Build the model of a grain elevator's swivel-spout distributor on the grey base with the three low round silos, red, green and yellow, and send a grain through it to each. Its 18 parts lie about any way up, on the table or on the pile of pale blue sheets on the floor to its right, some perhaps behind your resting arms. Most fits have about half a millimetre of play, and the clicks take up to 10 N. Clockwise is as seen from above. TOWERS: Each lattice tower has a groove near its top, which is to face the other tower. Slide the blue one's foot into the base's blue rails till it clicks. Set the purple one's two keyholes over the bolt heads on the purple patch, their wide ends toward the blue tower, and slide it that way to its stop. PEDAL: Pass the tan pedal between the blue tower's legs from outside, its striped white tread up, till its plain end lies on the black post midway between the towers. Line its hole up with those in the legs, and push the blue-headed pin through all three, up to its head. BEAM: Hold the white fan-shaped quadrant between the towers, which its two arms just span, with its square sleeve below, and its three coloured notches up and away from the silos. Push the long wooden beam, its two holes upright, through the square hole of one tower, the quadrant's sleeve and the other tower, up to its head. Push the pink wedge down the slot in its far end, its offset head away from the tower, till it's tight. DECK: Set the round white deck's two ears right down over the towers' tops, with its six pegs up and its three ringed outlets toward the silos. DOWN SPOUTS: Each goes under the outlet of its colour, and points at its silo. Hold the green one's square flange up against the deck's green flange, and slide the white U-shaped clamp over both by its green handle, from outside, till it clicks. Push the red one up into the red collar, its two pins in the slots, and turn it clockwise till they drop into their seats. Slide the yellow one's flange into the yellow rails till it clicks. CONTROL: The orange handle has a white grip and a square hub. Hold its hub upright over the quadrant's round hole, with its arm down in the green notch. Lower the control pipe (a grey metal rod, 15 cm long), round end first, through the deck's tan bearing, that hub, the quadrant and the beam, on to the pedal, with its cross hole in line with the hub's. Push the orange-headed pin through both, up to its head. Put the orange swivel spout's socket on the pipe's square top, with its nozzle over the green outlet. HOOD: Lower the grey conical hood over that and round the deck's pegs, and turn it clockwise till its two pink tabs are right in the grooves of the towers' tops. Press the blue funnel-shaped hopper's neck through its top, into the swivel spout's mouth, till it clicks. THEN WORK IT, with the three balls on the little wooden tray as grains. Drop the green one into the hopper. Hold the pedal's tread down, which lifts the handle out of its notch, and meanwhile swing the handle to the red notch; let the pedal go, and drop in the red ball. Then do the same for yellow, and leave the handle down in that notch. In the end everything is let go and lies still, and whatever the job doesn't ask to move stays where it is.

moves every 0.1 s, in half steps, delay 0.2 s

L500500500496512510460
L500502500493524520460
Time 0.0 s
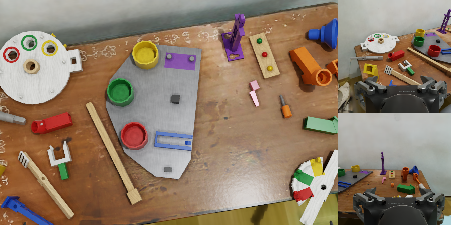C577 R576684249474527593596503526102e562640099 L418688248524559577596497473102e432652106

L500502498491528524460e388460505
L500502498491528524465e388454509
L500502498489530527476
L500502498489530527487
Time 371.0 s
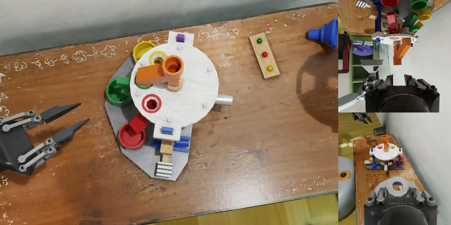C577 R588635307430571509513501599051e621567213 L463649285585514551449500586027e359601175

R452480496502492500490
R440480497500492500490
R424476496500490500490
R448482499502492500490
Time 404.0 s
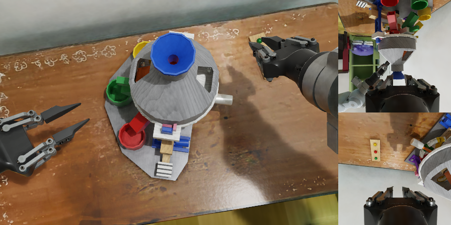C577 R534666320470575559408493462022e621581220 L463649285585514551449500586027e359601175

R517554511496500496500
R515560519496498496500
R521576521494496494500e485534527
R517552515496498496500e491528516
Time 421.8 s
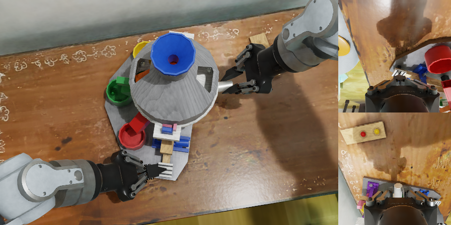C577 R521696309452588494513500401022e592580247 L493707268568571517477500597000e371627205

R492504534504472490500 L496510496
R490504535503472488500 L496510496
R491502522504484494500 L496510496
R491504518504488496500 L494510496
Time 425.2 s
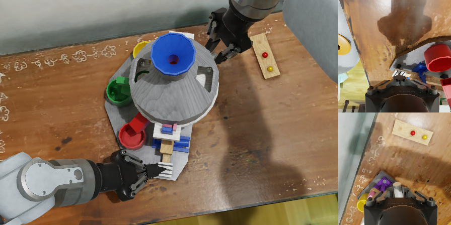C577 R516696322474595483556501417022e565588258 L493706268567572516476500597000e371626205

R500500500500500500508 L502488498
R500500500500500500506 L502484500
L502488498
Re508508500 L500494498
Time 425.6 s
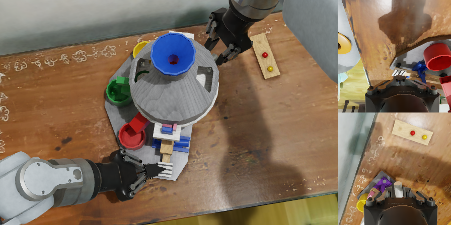C577 R516696322474595483556501417029e565588258 L492704268567572516476500597000e371626205

Re508508500 L502496498e498490504
R496498500 Le498490504
hold
hold
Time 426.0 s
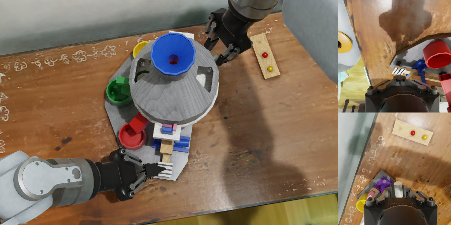C577 R515696322474595483556501417029e566589258 L493703268567572516476500597000e370625206

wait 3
R512484509
R523466519
R531464525502508498500
R533470526504514494500
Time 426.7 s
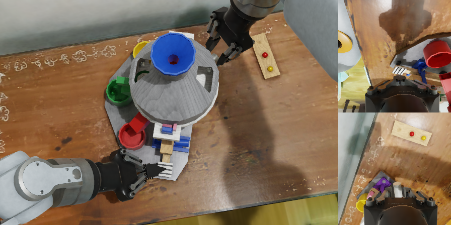C577 R517695322474595482556500417029e566589258 L493703268567572516477500597000e370624206

R551488522506516492492
R565500519506518490492
R569506517504518490494
R563512517504516490500
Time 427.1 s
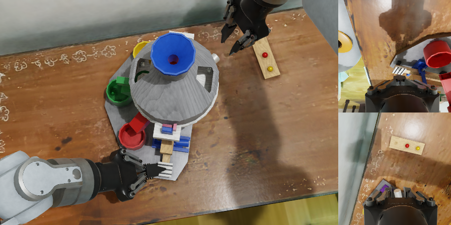C577 R525691327477596487548500412026e569587257 L493703268567572516477500597000e370624206

R561520519506514490500
R561520517504514490500
R540516508502510494500
R526522507502508494500
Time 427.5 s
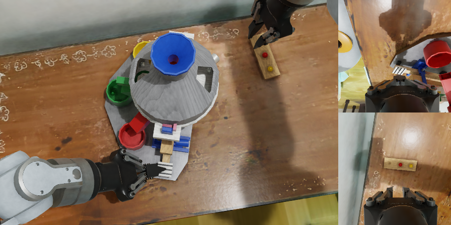C577 R538693331483598492537499407022e573586256 L493703268567572516477500597000e370624206

R520526505504508494500
R518528503504506494500
R514524499502504496500
R512520501500504496500
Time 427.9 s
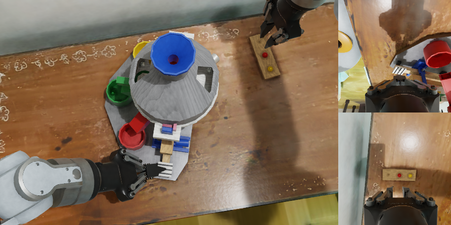C577 R544697332486599495531500405022e574587256 L493703268567572516477500597000e370624206

R510518502500504496500
R508514502502504498500
R506514502502504498500
R508514500
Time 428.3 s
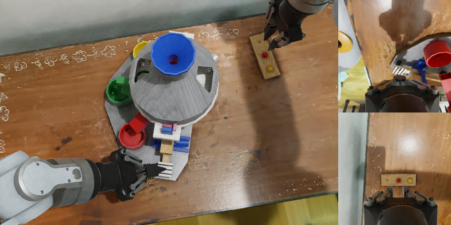C577 R546701333488599496528500404022e574589256 L493703268567572516477500597000e370624206

R506512502502502498500
R502506502
hold
hold
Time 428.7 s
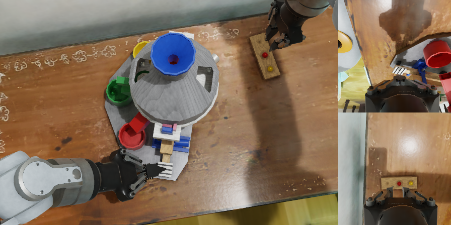C577 R547703333489599497526500403022e574590256 L493703268567572516477500597000e370624206

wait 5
R502516498
R502528496
R504534492
R502526494
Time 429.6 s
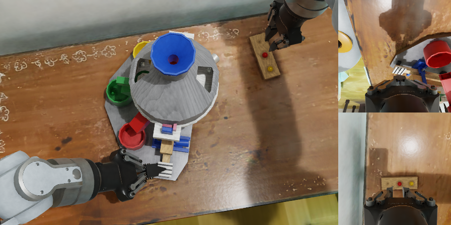C577 R547705333490599498526501403022e574590256 L493703268567572516477500597000e370624206

R500520496
R498518496
R498520496
R498516498
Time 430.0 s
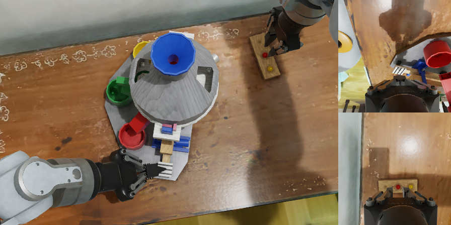C577 R548709332490599498526501403022e574593256 L493703268567572516477500597000e370624206

R498516498
R496516500
R496514498
R496508498498500498477e500518500
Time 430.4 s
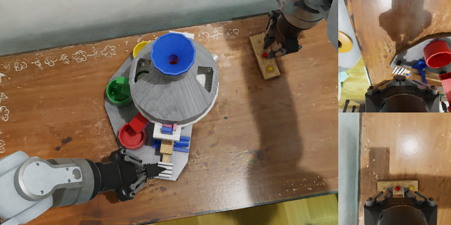C577 R548712332490599498526501403022e574594256 L493703268567572516477500597000e370624206

R498504498498500498477e502514500
R492504498498500502487
R498504498500500502490
R498502498500500502490
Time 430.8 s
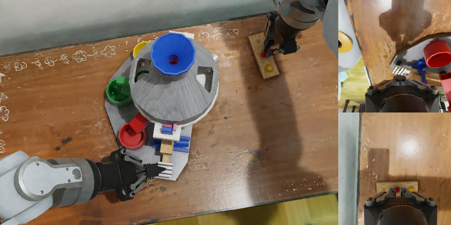C577 R548713332491600497526500403010e573596256 L493703268567572516477500597000e370624206

R496502496500500502490
R496502498
R496502498
R496502496
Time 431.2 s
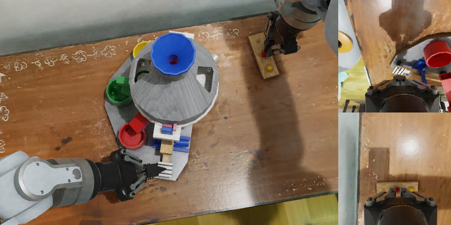C577 R548713332490600498526500403010e574596256 L493703268567572516477500597000e370624206

R496502496
R496502498
R496502498
R498502498
R496502498
R496502498
R496502496
R496502496
R496502498
R496502498
R496474498
R496444496
R480412491
R459398482502498506490
R443392477502496508490
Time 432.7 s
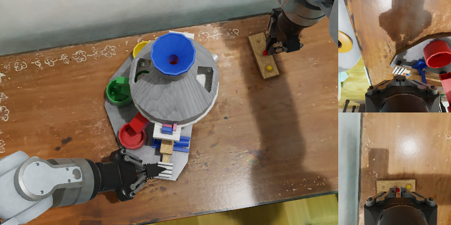C577 R548706331491600497526500403010e576591255 L493703268567572516477500597000e370624206

R443392479502496510490
R441392479502494510490
R443392481504494510490
R443390481504496508490
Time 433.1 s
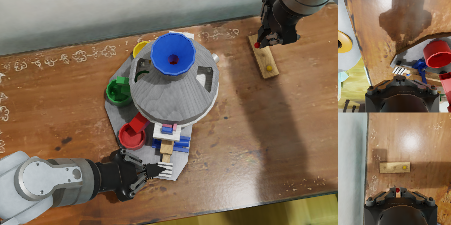C577 R538686327486599499527502404010e581577252 L493703268567572516477500597000e370624206

R445390479502496508490
R441392481502496510490
R441394483504496510490
R437398481505494512490
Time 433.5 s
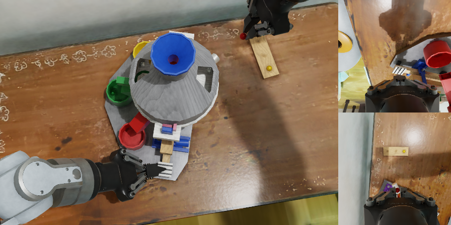C577 R528666323481598500529506405010e583566247 L493703268567572516477500597000e370624206

R433398479505494512490
R431404475505496512490
R426408467505494512490
R432440455502496506490
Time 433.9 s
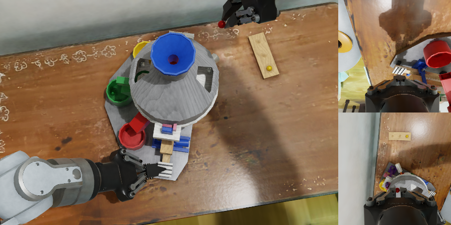C577 R516646319473596502531511406010e584558243 L493703268567572516477500597000e370624206

R444470451
R452488452
R462492464
R471504475
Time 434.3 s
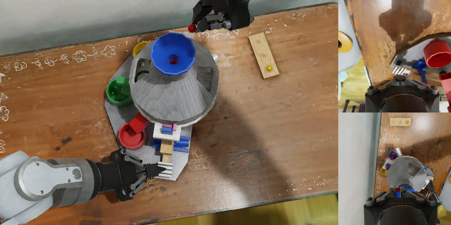C577 R504636312470595504531513406010e583552240 L493703268567572516477500597000e370624206

R477516481e494492496
R481520483e494494498
R491516488
R492512492
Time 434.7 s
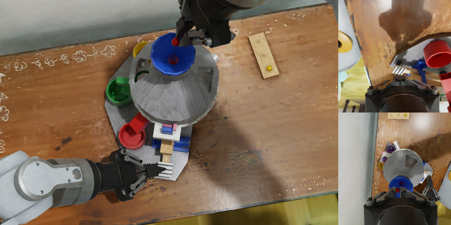C577 R499637307470595504532514406010e583551240 L493703268567572516477500597000e370624206

R492514494
R492518492
R492518492
R492518492
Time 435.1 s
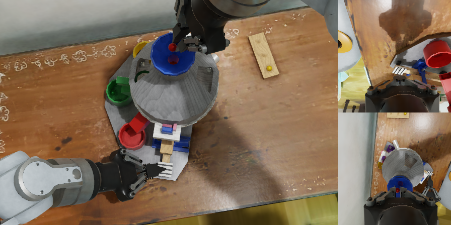C577 R498639307470595504532514406010e582551240 L493703268567572516477500597000e370624206

R494514492
R496508494
R496504496
R496502498
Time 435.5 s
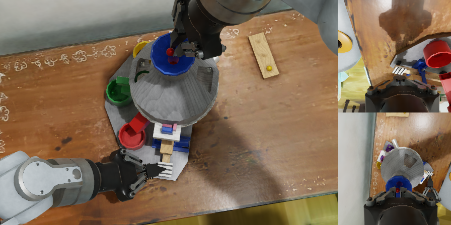C577 R497642306470595504532514406010e582551241 L493703268567572516477500597000e370624206

R496502498
R496502498
R498502498
R498502498
hold
hold
R498502498500498502514
R498502498500498502514
R500500500500500500512
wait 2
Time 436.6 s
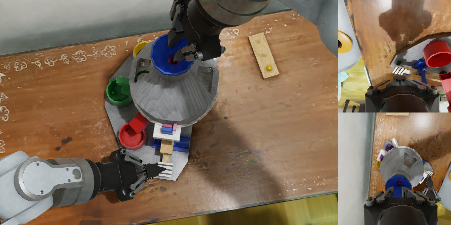C577 R497642305469595503533514406021e582552241 L493703268567572516477500597000e370624206

hold
hold
hold
hold
